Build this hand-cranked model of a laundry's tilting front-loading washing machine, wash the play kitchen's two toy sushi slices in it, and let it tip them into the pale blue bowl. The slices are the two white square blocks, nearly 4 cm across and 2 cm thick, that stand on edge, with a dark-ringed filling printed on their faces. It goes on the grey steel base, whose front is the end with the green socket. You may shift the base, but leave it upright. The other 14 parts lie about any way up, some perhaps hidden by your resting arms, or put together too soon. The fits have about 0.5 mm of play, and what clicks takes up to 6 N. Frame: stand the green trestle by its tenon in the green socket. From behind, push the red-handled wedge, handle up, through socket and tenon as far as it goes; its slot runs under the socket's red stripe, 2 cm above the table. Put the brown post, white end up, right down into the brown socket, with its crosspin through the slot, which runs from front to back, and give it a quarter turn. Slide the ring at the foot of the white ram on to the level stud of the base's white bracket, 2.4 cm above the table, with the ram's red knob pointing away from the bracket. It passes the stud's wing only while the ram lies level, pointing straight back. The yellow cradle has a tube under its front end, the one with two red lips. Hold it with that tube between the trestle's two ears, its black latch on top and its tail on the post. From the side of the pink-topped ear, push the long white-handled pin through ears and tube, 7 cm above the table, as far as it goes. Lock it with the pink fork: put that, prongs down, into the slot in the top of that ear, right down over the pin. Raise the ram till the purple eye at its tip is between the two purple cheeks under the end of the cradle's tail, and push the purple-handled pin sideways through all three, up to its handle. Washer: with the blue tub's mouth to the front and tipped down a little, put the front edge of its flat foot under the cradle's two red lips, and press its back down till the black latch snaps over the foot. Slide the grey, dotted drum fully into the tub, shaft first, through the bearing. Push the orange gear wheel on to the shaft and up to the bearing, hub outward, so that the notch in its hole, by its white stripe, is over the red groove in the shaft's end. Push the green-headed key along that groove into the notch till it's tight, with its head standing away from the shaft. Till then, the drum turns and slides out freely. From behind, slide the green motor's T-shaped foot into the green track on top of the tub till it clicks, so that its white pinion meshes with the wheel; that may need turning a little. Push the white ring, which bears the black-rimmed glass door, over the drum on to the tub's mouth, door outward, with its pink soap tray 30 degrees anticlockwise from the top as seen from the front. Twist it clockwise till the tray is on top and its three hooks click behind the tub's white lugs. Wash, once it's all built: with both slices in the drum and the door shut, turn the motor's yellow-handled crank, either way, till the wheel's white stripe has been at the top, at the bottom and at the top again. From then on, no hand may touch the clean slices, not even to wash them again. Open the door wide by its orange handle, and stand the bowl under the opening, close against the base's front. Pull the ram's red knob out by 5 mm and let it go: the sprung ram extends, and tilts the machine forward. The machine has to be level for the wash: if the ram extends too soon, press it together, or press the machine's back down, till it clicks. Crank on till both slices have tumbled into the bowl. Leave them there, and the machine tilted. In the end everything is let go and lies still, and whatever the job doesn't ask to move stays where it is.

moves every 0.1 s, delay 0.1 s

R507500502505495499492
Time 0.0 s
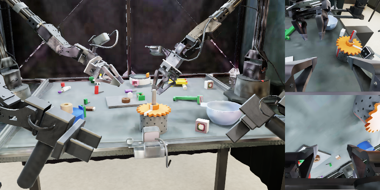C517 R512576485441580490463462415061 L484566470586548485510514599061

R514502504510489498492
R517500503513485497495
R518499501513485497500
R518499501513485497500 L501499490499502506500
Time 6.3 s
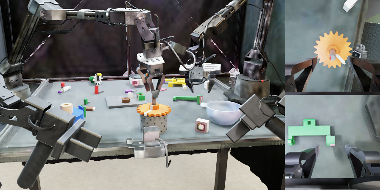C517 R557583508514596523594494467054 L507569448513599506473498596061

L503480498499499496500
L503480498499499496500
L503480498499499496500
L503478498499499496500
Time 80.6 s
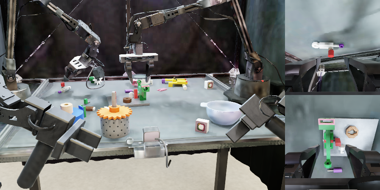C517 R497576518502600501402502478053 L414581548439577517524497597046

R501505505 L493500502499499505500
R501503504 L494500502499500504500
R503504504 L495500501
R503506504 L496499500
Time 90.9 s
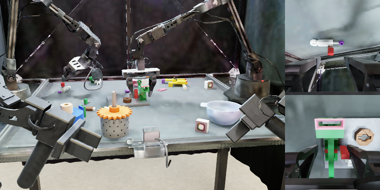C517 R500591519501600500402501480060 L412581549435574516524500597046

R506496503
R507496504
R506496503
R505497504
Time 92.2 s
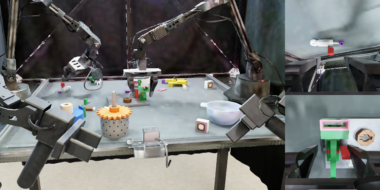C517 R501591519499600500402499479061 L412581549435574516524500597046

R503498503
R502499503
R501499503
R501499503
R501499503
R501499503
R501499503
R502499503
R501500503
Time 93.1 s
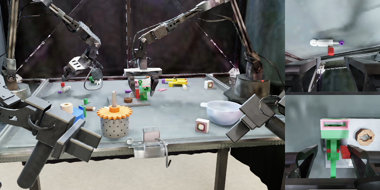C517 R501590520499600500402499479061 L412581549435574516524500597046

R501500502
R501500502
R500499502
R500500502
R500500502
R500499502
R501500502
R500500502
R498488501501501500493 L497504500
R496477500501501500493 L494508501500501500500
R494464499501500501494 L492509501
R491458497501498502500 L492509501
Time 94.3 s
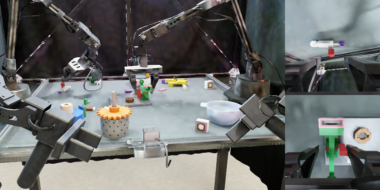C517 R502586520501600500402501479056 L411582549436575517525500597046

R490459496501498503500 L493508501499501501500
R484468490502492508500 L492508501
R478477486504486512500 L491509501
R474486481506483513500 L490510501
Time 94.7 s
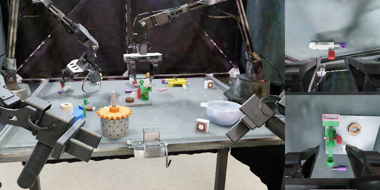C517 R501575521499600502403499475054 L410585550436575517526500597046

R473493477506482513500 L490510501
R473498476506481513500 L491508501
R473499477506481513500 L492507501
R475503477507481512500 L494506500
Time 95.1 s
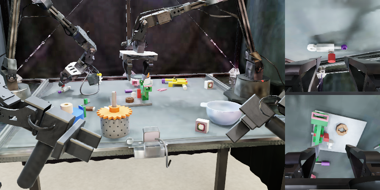C517 R493573517484598508411489456054 L408588551436575517526500596046

R476506476507480511500 L494505499
R476506475507480511500 L495503499
R476508474507480510500 L497502500501500501500
R476510475507480509500 L497501500
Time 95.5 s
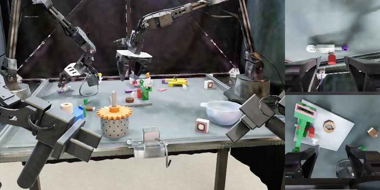C517 R485572513469594511424483437054 L407589551436575517527500596046

R476512475507480509500 L497501499
R476513474507481509500 L498501498
R476514474508480509500 L497501498
R475514472508480509500 L497502498
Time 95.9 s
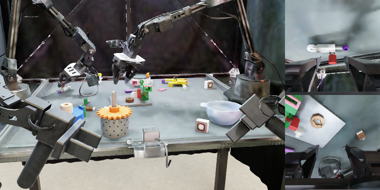C517 R478574509457590512441482421054 L407589551436575518527500596046

R474513472508480510500 L497502498
R474515471508480510500 L498501498
R474515471508480509500 L498501498
R475517471507480509500 L498501498
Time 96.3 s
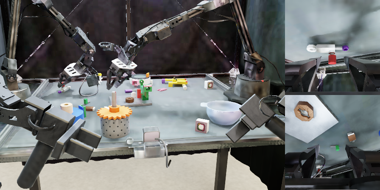C517 R470578504446583510461486409054 L407589551436575518527500596046

R476515471507481509500 L498501498
R481508476504487507500 L498501498
R484508477503488506500 L498501498
R484508477503488506500 L498501499
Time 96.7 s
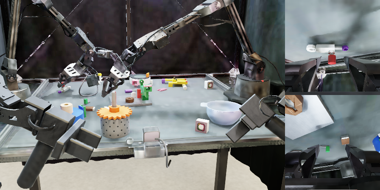C517 R465583501439579507478492403054 L406589551436575518526500596046

R486507477502490505500
R487505477502491505500
R488505478501492505500
R488505478501491505500
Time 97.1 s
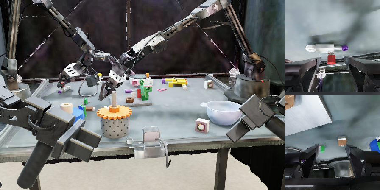C517 R461585499435576505488496401054 L406589551436574518526500596046

R488504479501492504500
R489504479501492504500
R491502480500494504500
R492503481500494503500
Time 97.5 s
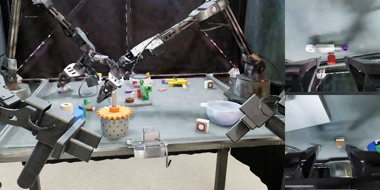C517 R459587498434575503493498400054 L406589551436574518527500596046

R493502481500495503500
R494501481499496503500
R495501481499496503500
R496501482498497502500
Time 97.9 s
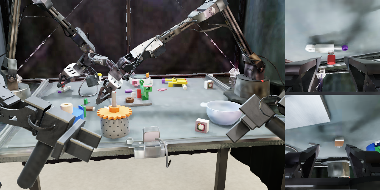C517 R458587497432574503496500400054 L406589551436574518526500596046

R496501483498497502500
R497502483498498501500
R497501483498497502500
R497501483498497501500
R497501483498497501500
R496501484498498502500
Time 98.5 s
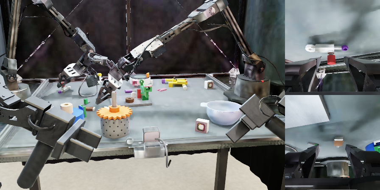C517 R458587497433574502497500400054 L406589551435574518526500596046

R496501484498498502500
R496501484498498502500
R496501483498498502500
R496501483498498502500
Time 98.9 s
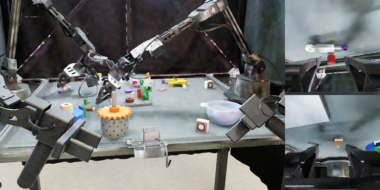C517 R458587497432573502496500400054 L406589551435574518526500596046

R496501483498497502500
R497502483498497501500
R497502483498497501500
R497501483498498501500
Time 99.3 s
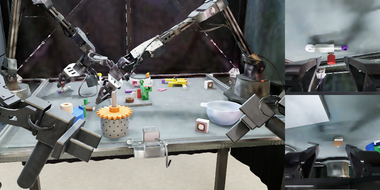C517 R458587497432574502496500400054 L406589551435574518526500596046

R496500484498498502500
R496500483498497502500
R496500483498498502500
R496500484498498502500
R496500483498498502500
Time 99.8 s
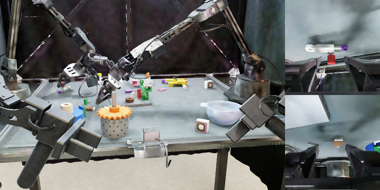C517 R458587497432574502496500400054 L406589551435574518526500596046

R496500483498497502500
R496500483498497502500
R496500483498497502500
R496500484498498502500
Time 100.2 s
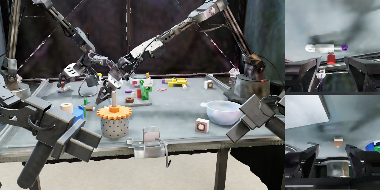C517 R458587497432574502496500400054 L406589551435574518526500596046

R496501484498498502500
R497500488498498502500
R498500491498497501500
R499501491498497501500
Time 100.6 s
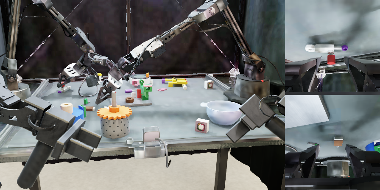C517 R458587497432573502497500400054 L406589551435574518526500596046

R497502490
R496504489
R496504488
R496503486
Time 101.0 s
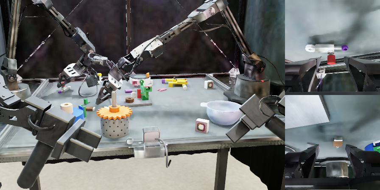C517 R458588497432574501498500400054 L406589551435574518526500596046

R496502485
R496501484
R496500483
R495499483
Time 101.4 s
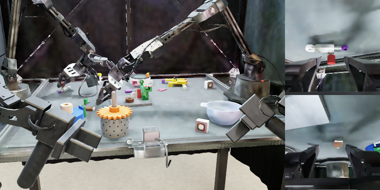C517 R458588497433574501497500400054 L406589551435574518526500596046

R495498482498498502500
R496497482498498502500
R497498482498498502500
R496498483498498502500
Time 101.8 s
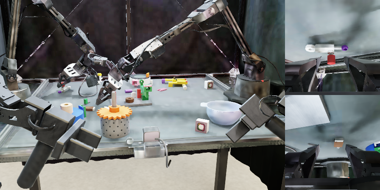C517 R458588497433574502497500400054 L406589551435574518526500596046

R496499483498498502500
R496498482498498502500
R496498482498498502500
R496498483498498502500
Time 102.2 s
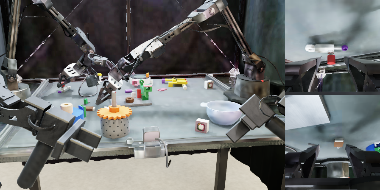C517 R458588497433574502497500400054 L406589551435574518526500596046

R496498483498498503500
R496497482498498503500
R496499482498497502500
R497500482498497502500
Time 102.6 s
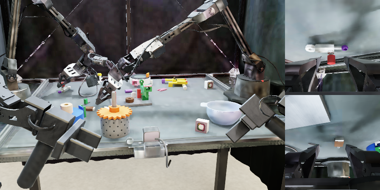C517 R458588497432574503496500400054 L406589551435574518526500596046

R497498483498498502500
R497498483498498502500
R497499483498497502500
R497500482498497502500
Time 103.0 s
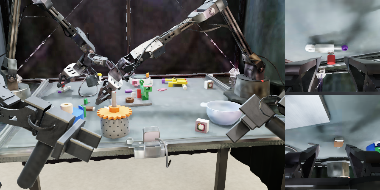C517 R458588497432574503496500400054 L406589551435574518526500596046

R497500483498498502500
R496498483498497502500
R497499483498497501500
R497499483498497502500
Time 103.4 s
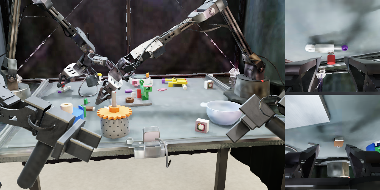C517 R458588497432574502497500400054 L406589551435574518526500596046

R497499484498498502500
R496498484498498502500
R497498483498498502500
R497498483498498502500
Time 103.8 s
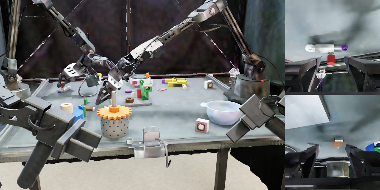C517 R458588497432574502497500400054 L406589551435574518526500596046

R497499483498498502500
R497501485498498501500
R496502488
R497499489
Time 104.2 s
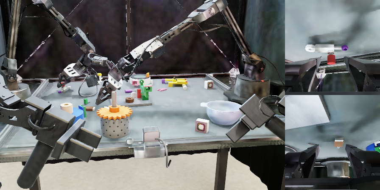C517 R458588497433574502496500400054 L406589551435574518526500596046

R498497490499499501500
R498496492
R498497493
R497496494
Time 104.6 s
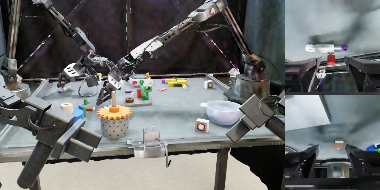C517 R459588497433574503496501400054 L406589551435574518526500596046

R498496496
R498496495499499502500
R498495495
R498495492
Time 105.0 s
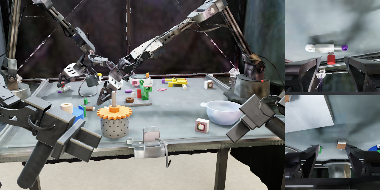C517 R459589499434575504496501400054 L406589551435574518526500596046

R498495492
R498495491
R497494491
R496493491
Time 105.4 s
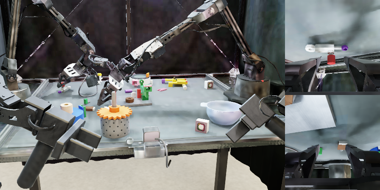C517 R459589499434575504496502400054 L406589551435574518526500596046

R496493491
R496493490498499502500
R496493490498499502500
R496493490499499503500
R495493489498499503500
R495492489498499503500
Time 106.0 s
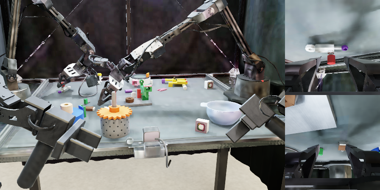C517 R459590500434575505495502400054 L406589551435574518526500596046

R496493488498499503500
R495492488498498503500
R496493488498498503500
R495493488498498503500
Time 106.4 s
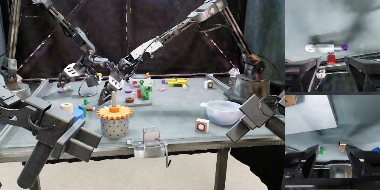C517 R459590500434575505495502400054 L406589551435574518526500596046

R495493488498498503500
R496493488498498503500
R495493488498498503500
R495493488498498503500
R496493489498499503500
R496493489498498503500
R496493488498498503500
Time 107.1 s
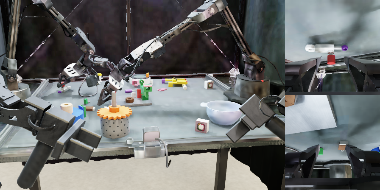C517 R459590500434575505495502400054 L406589551435574518526500596046

R496493489498499503500
R496493489498499503500
R496493488498498503500
R496493488498498502500
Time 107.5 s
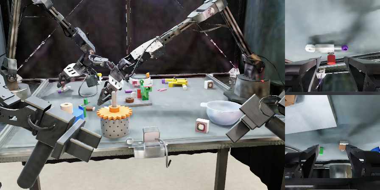C517 R459589500434575505495502400054 L406589551435574518526500596046

R496493488498499502500
R496493489498499503500
R495493488498498503500
R495492488498498503500
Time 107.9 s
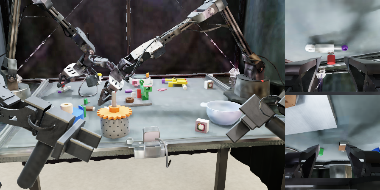C517 R459590500434575505495502400054 L406589551435574518526500596046

R496493488498498503500
R495493488498498503500
R495492488498499503500
R496493488498498503500
R495492488498498503500
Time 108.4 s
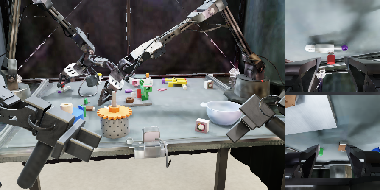C517 R459590500434575505495502400054 L406589551435574518526500596046

R495492488498498503500
R495492488498498503500
R496493489498499503500
R495493489498498503500
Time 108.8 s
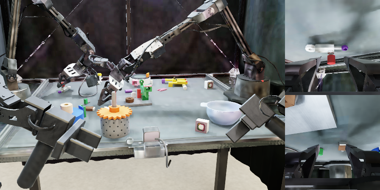C517 R459590500434575505495502400054 L406589551435574518526500596046

R495492488498498503500
R495492488498499503500
R495493489498499503500
R495492488498499503500
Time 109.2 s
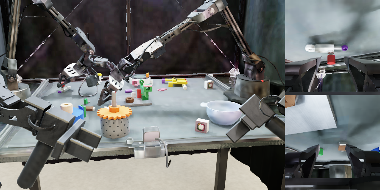C517 R459590500435575505495502400054 L406589551435574518526500596046

R495493488498498503500
R495493488498498503500
R495492488498498503500
R495492488498498503500
R495492488498498503500
